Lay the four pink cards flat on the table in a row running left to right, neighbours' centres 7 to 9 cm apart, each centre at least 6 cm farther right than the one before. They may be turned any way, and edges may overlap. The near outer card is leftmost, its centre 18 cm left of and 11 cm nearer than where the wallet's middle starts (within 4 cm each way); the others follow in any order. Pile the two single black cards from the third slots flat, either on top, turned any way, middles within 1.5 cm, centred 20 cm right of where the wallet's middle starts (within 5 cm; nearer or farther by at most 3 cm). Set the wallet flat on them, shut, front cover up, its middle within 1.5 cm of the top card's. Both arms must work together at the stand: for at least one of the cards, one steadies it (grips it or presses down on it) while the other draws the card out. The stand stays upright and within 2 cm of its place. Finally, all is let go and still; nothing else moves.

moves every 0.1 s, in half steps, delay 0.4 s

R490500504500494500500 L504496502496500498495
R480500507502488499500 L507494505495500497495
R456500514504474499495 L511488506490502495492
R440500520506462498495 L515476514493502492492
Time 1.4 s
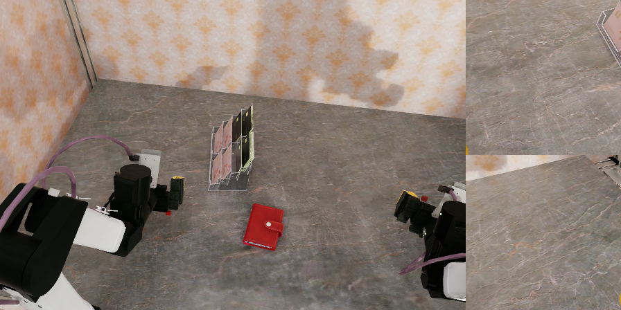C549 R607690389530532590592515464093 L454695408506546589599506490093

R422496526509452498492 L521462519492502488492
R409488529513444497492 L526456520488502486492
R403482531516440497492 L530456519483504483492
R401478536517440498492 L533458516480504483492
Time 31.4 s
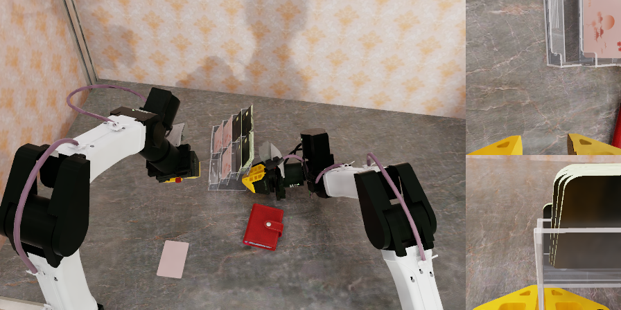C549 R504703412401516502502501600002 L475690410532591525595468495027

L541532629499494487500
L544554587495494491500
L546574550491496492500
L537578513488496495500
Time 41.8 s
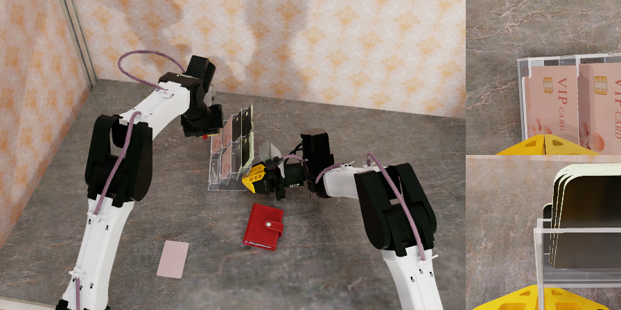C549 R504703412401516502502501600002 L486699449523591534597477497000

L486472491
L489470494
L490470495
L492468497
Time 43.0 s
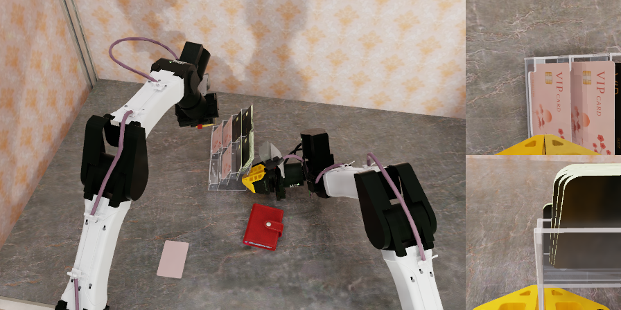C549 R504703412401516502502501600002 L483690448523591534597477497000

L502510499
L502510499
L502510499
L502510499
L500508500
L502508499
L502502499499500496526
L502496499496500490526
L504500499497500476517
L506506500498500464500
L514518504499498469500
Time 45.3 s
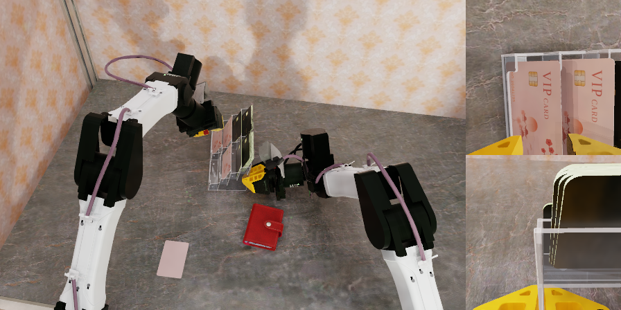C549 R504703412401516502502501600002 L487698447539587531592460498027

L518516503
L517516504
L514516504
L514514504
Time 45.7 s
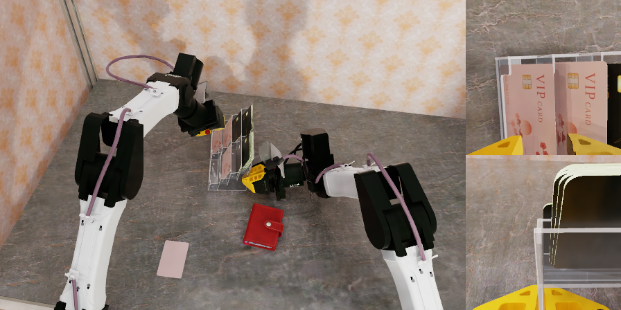C549 R504703412401516502502501600002 L488698448540586532591459497027

L514514504
L513512502
L510510502
L504510502
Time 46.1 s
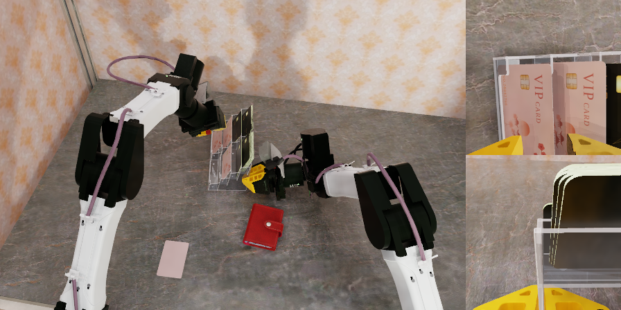C549 R504703412401516502502501600002 L488698448540586532591459497027

L498510501
L497510500
L497510500
L499510498
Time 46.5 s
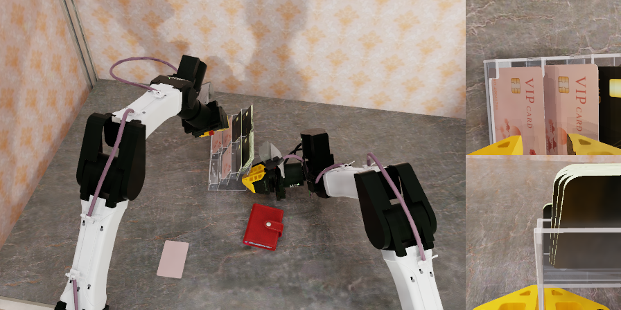C549 R504703412401516502502501600002 L490698448541585533590458497027

L499510498
L499508498
L499508498
L499504498
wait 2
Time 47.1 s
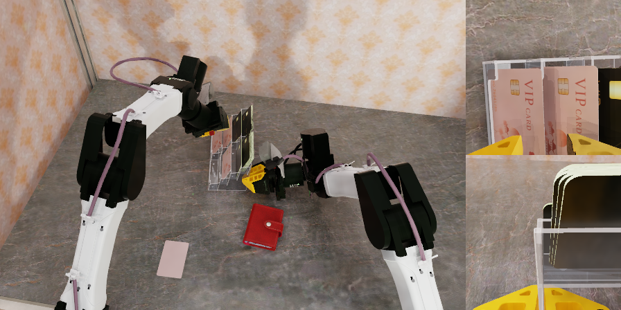C549 R504703412401516502502501600002 L490699448541585533591458498027

hold
L500510500
L500518500
L500524500
L501522502
L503516503
L502512506
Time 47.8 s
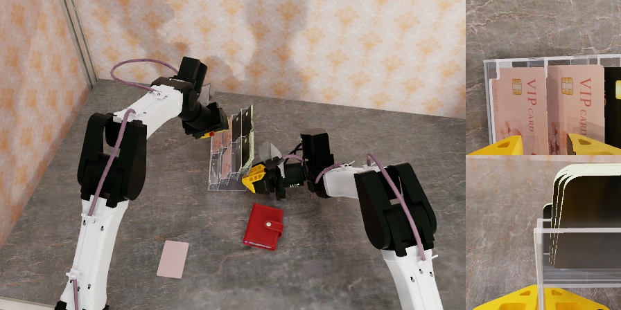C549 R504703412401516502502501600002 L490700448541585533591458498027

L502510506
L502510506
L501510504
L501506504
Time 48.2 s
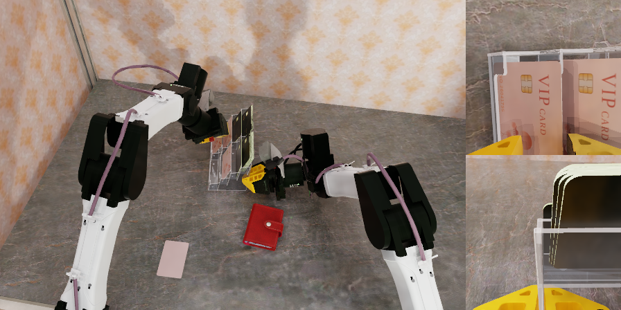C549 R504703412401516502502501600002 L490704447540586532591458498027

L501502504
L501502504
hold
hold
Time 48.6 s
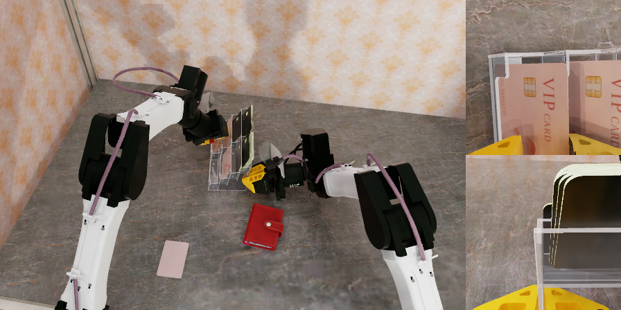C549 R504703412401516502502501600002 L490705448541586532591458498027

hold
hold
hold
L493496501
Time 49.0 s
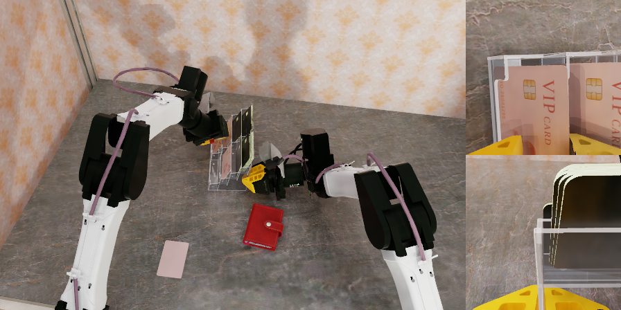C549 R504703412401516502502501600002 L490706448541585532591458498027

L486492499
L483490499
L482488497
L478484496
L475484498501500507495
L472484498502500514495
L469482498501498523492
L465480496501498531493
L468482496500496540492
L473486494500498543493
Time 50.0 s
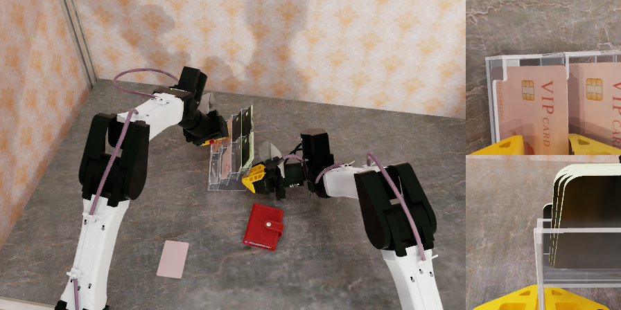C549 R504703412401516502502502600002 L490706448542585532590456497023

L482492492498500534495
L487500485495502525500
L484502485494502518500
L482498489496502514500
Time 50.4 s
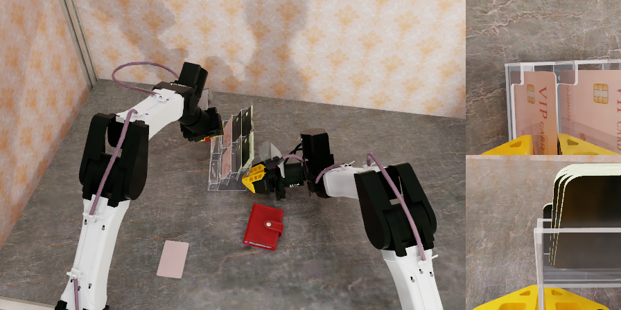C549 R504703412401516502502502600002 L487703450531588535594467499012

L483494493498502510500
L486492493498502510500
L489492496499500508500
L493492498
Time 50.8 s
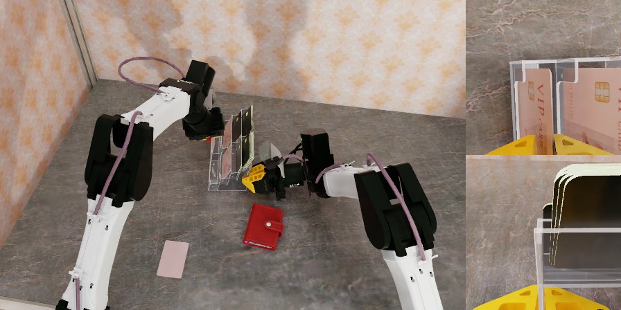C549 R504703412401516502502502600002 L487704448526591534596473499010

L496494498
L499496498
L503496500
L504494502
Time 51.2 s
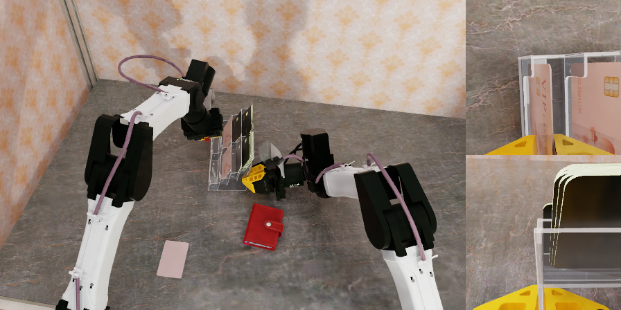C549 R504703412401516502502502600002 L485703448522592533597477498010

L503494503
L504494502
L503496500
L503496500
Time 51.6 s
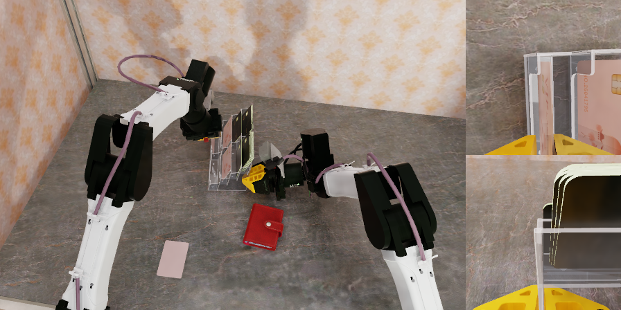C549 R504703412401516502502501600002 L485703448521592533598478498010

L503496500
L503496500
L503496500
L503496500500500497495
L501496502500500497495
L501496502502500499495
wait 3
L501498502502500499506
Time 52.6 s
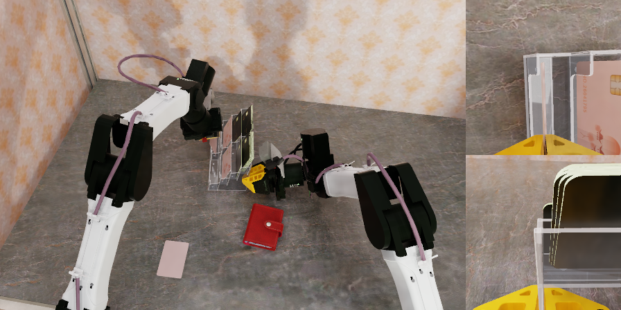C549 R504703412401516502502501600002 L485703448521592533598478498001

L498492501
L498488501
L496476501
L493464501
L489448499
L487434498
L488432495
L485432492
L485448492
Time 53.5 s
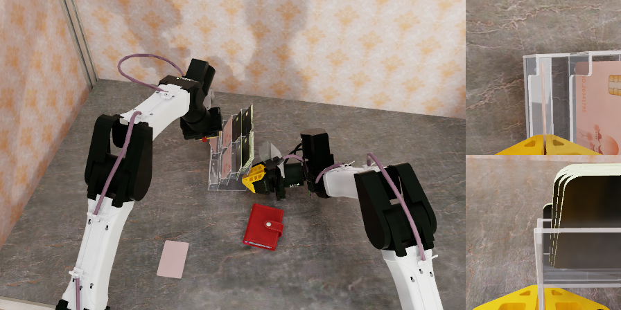C549 R504703412401516502502501600002 L485702448521592533597478498001

L485460492
L485468492
L486468493
L487466498
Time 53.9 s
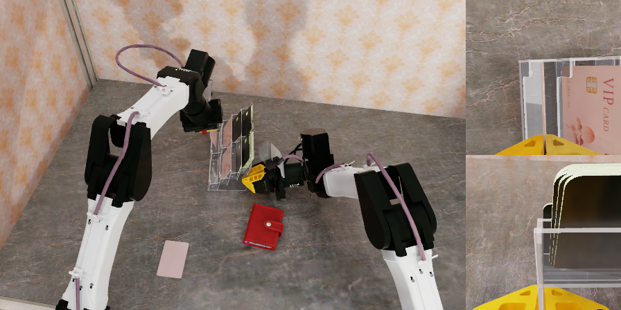C549 R504703412401516502502501600002 L485696448522592533597478498001

L487466498
L489468499
L494474500
L500484500
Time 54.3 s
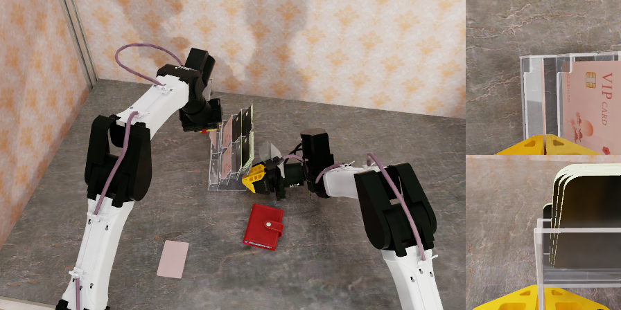C549 R504703412401516502502501600002 L485696447521592532598478498001

hold
L504508499
L503510497
L502510499
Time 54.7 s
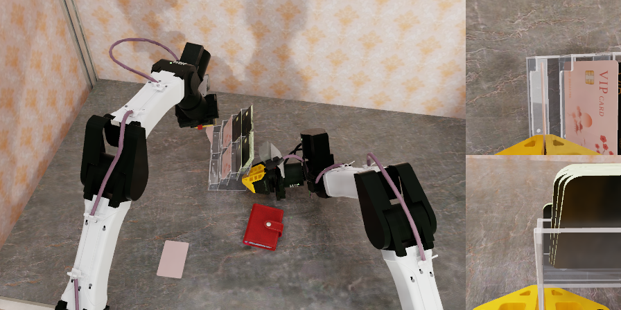C549 R504703412401516502502501600002 L483691448522592534597478498001

L502510499
L502510499
L502510499
L502510499
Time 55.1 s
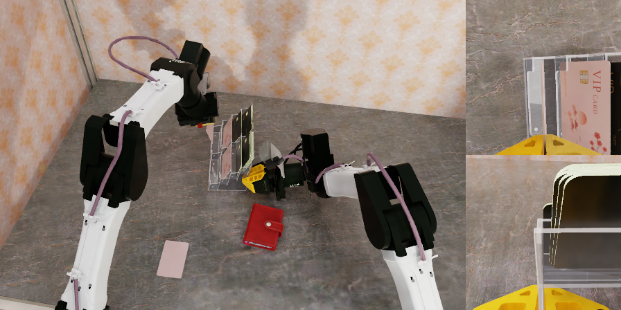C549 R504703412401516502502501600002 L483691448522591534597477498001

L502510499
L500510500
L493502485
L484494472
L473482439499502496500
L468454424505502490500
L475440408511504480500
L487442406516506473500
L499462398514508467500
L509478397510510465500
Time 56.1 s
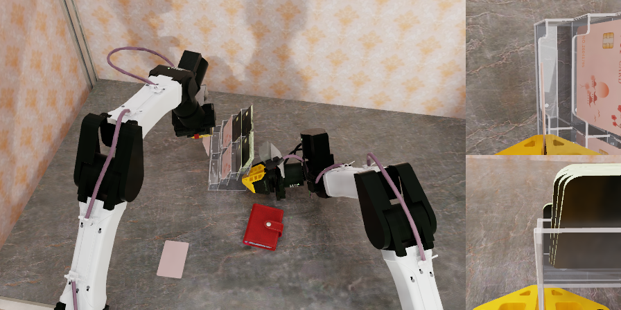C549 R504703412401516502502501600002 L479695435521595525598479499001

L511486397508510464500
L513486396508510461500
L519484394507510459500
L523480392507510457500
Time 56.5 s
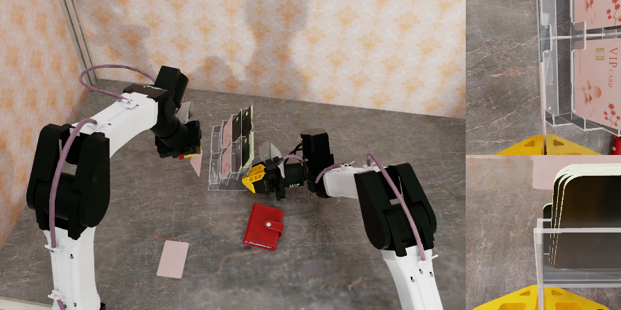C549 R504703412401516502502501600002 L476689415532591525594467496001

L530480392505510454500
L536482389502510453500
L543486385499512450500
L545488384499514450500
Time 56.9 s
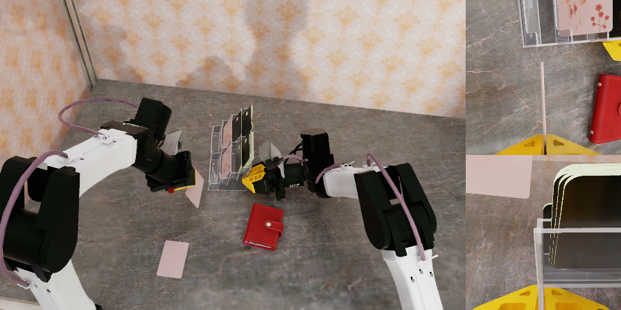C549 R504703412401516502502501600002 L476690393548585521588453491001

L546518397499514453500
L542544414499512459500
L532558454499506469500
L525554486504502478500
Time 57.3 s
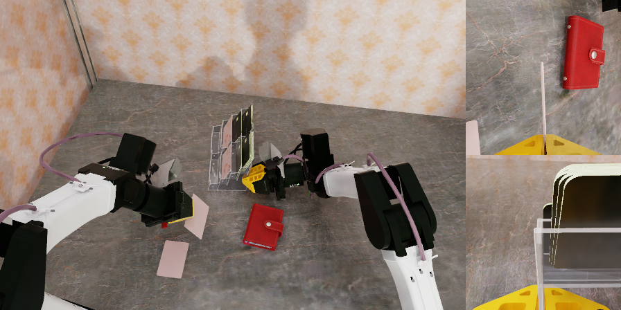C549 R504703412401516502502501600002 L479691373565574518576436488001

L523532514511500482500
L521526519511502485500
L519516515511502488500
L516512510508502491500
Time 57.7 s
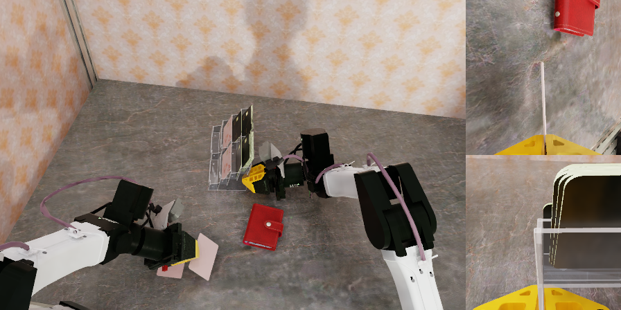C549 R504703412401516502502501600002 L481702360574566512567427490001

L512506505506502492500
L511506501503502492500
L510504499502502493500
L507504496500502494500
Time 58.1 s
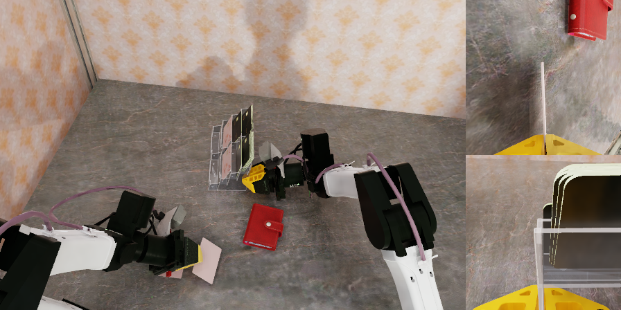C549 R504703412401516502502501600002 L483707362576564514565425487001

L507502496
L506502495
L506504495
L506502495
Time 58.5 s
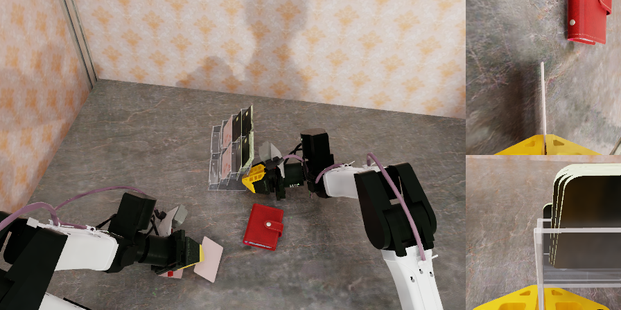C549 R504703412401516502502501600002 L483707363577563515564425485001

L505500496
hold
hold
hold
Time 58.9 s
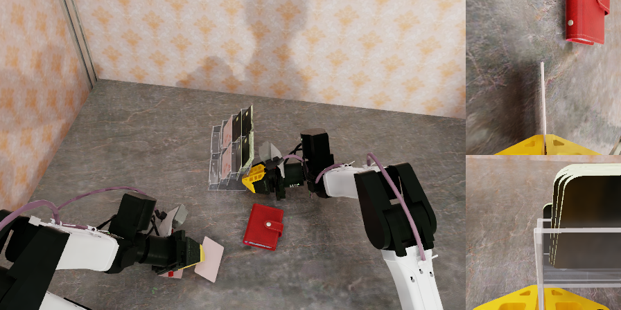C549 R504703412401516502502501600002 L484708362577562514563424485001

hold
hold
L497502500500500500514
L497502500500500500508
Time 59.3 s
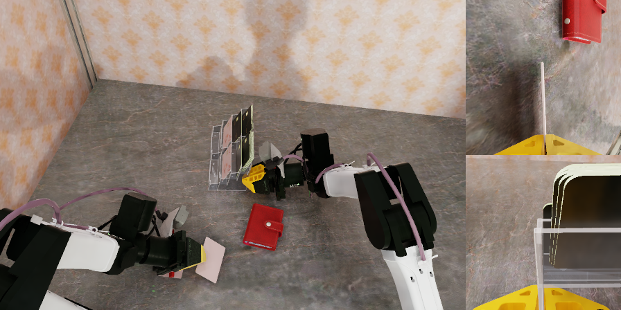C549 R504703412401516502502501600002 L484708362578561514562423485001

L491500502500500500506
L484498503
L474494507500500500505
L463490509
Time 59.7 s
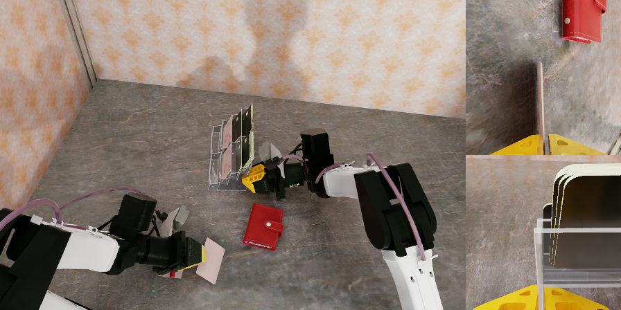C549 R504703412401516502502501600002 L484708362578561514562423485011

L464464505500502503508
L474434504501504502506
L483400526504502507511
L486390542502498514508
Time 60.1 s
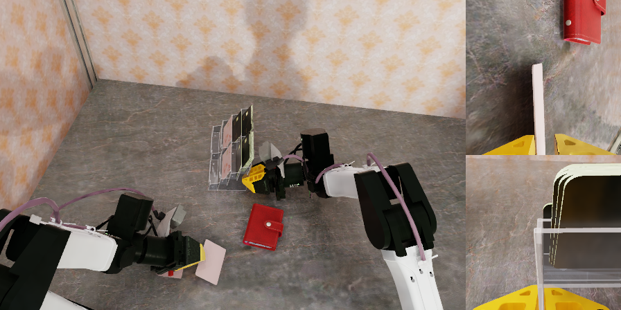C549 R504703412401516502502501600002 L481708363578560515562423487013

L491418569498490528505
L494452587497482542500
L495484605496476551500
L498496613495472555500
